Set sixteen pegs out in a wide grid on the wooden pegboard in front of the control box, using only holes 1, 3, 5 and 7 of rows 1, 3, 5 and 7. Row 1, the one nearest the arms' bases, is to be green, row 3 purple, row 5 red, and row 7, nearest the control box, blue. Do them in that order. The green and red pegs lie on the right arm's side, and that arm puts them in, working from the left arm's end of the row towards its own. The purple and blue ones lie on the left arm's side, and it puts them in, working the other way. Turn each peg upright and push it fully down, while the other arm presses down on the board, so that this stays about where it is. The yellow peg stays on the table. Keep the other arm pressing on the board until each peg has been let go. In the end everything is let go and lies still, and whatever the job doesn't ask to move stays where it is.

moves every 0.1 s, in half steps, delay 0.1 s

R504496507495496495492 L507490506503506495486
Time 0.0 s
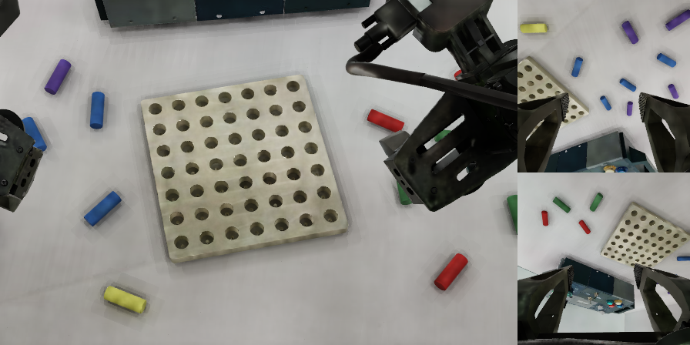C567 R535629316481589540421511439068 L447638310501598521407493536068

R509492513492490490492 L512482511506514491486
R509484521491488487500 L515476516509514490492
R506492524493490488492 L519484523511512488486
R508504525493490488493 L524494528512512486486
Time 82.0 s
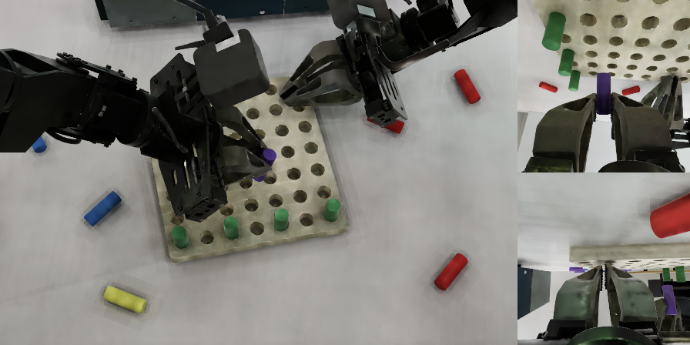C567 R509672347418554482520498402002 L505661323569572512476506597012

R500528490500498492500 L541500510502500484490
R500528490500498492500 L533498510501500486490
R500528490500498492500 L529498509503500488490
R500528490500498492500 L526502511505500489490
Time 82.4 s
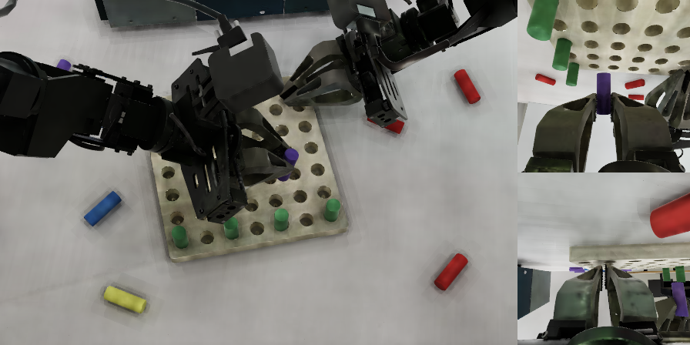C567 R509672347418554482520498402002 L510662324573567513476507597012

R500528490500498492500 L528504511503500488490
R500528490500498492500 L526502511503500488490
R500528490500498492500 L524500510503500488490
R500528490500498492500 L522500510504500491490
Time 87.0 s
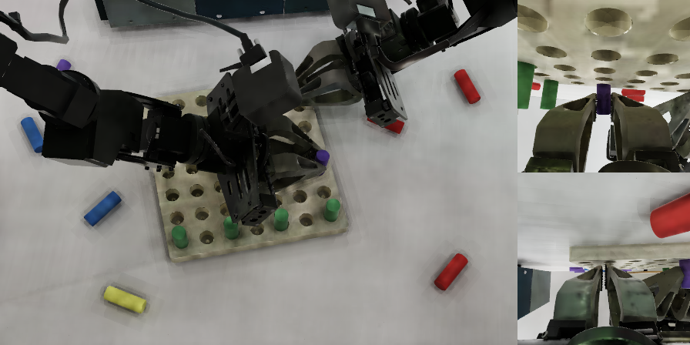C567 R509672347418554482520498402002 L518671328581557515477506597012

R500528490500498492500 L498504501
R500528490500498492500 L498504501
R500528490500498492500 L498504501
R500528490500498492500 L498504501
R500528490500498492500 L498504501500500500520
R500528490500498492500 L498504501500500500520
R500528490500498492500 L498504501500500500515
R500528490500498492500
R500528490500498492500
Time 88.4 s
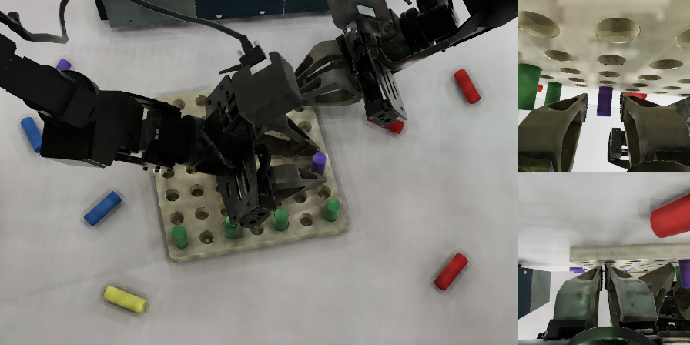C567 R509672347418554482520498402002 L518670327579559514476509597030

R500528490500498492500 L447442497480476516500
R500528490500498492500 L445464499482478516500
R500528490500498492500 L453476499486484513500
R500528490500498492500 L459486498489488512500
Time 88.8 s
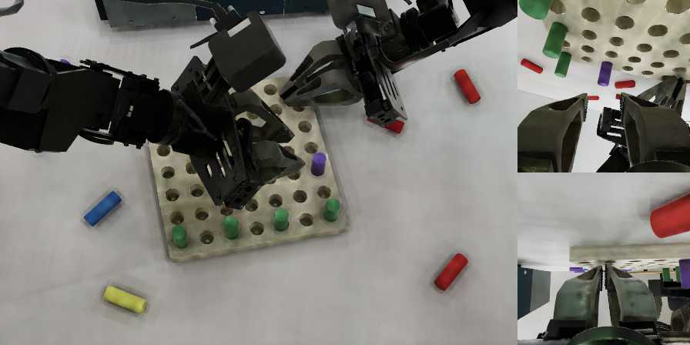C567 R509672347418554482520498402002 L511662327573567516464518591030

R500528490500498492500 L462488497489488512500
R500528490500498492500 L471490501492490508500
R500528490500498492500 L471490501492488508500
R500528490500498492500 L467490500489488510500
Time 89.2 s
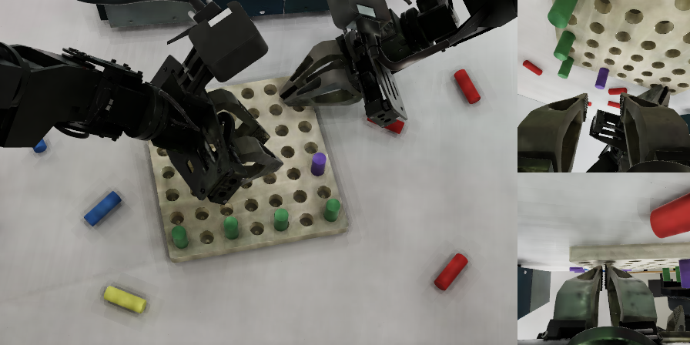C567 R509672347418554482520498402002 L505661325568572515457523587030

R500528490500498492500 L463492499489486510500
R500528490500498492500 L461492501489486510500
R500528490500498492500 L467492502492490508500
R500528490500498492500 L469494501492490508500
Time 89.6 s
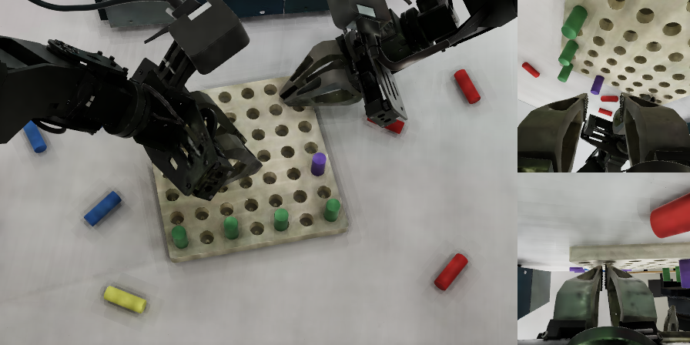C567 R509672347418554482520498402002 L500660324563577513449527582030

R500528490500498492500 L467494500491488510500
R500528490500498492500 L463494499491486510500
R500528490500498492500 L461494501491486510500
R500528490500498492500 L467494502492490508500
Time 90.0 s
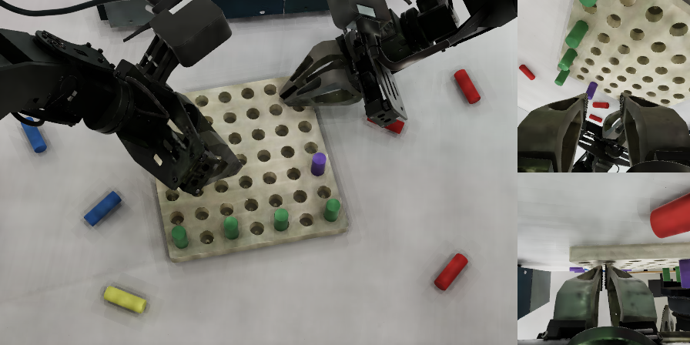C567 R509672347418554482520498402002 L495659323557581512442530576030

R500528490500498492500 L467496502492490508500
R500528490500498492500 L465496502492488508500
R500528490500498492500 L463496501489486510500
R500528490500498492500 L461496499489486510500
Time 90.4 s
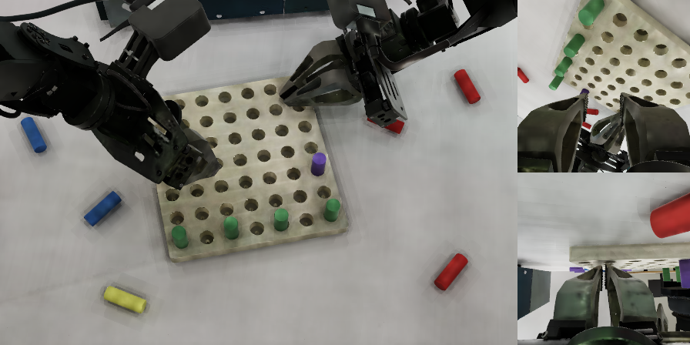C567 R509672347418554482520498402002 L489659322553585510436532570030

R500528490500498492500 L469496501492490508500
R500528490500498492500 L469498501492490508500
R500528490500498492500 L467496500491488510500
R500528490500498492500 L463496501491486510500
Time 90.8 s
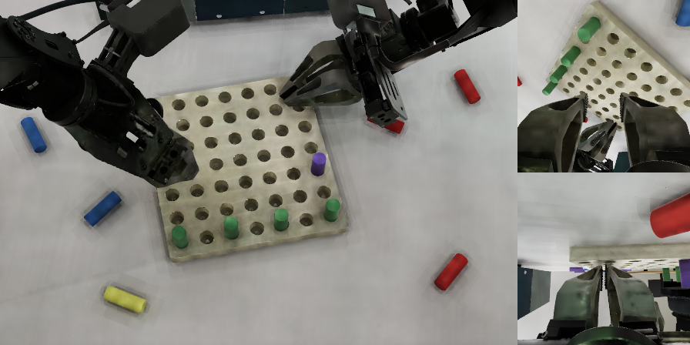C567 R509672347418554482520498402002 L484659321547588506430534563030

R500528490500498492500 L460496503491486510500
R500528490500498492500 L468498503492490508500
R500528490500498492500 L468498503492490508500
R500528490500498492500 L468498505492488508500
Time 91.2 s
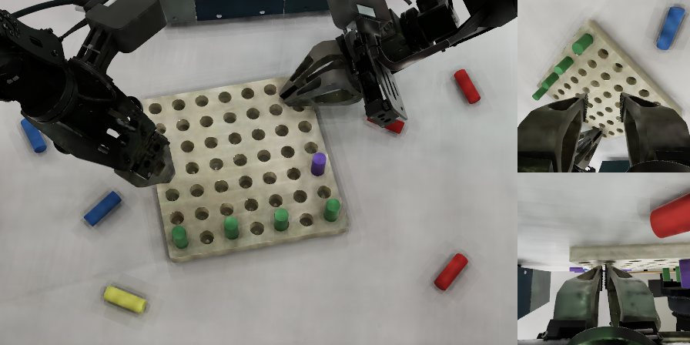C567 R509672347418554482520498402002 L478659319542591502424534555030

R500528490500498492500 L465496508492486508500
R500528490500498492500 L465494508491486510500
R500528490500498492500 L471494509494490507500
R500528490500498492500 L471494509494490507500
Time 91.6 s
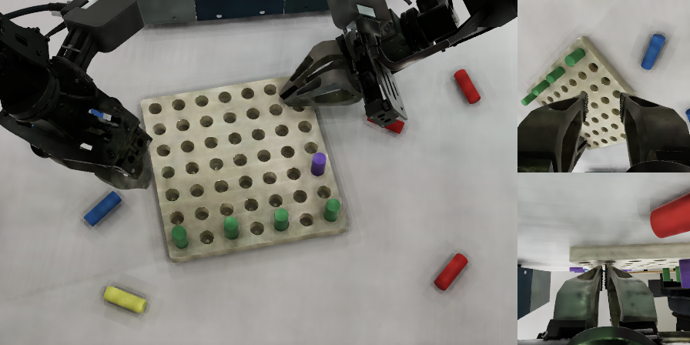C567 R509672347418554482520498402002 L473660318537593498418534547030

R500528490500498492500 L469496509494488509500
R500528490500498492500 L465496510491486510500
R500528490500498492500 L463498507491486510500
R500528490500498492500 L471498509494488507500
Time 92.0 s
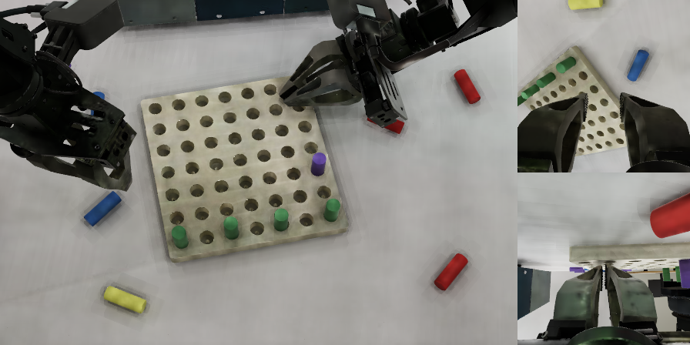C567 R509672347418554482520498402002 L468660317532594493414532539030

R500528490500498492500 L471500509494488507500
R500528490500498492500 L469500509492486508500
R500528490500498492500 L464502506489486510500
R500530490500498492500 L462504505489486512500
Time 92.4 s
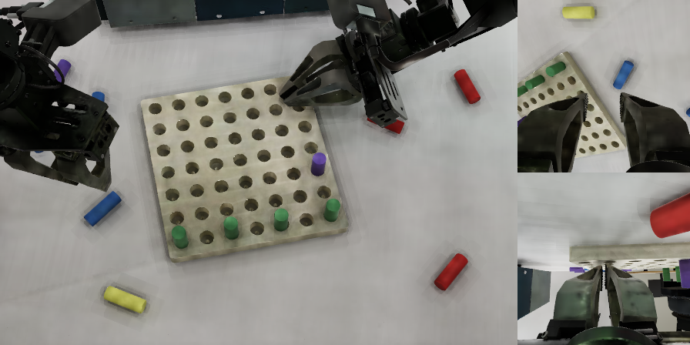C567 R509672347418554482520498402002 L463659316529595489410531531030

R500528490500498492500 L469504507492488508500
R500528490500498492500 L469504507492488508500
R500528490500498492500 L468506506492488508500
R500528490500498492500 L464506504489486510500
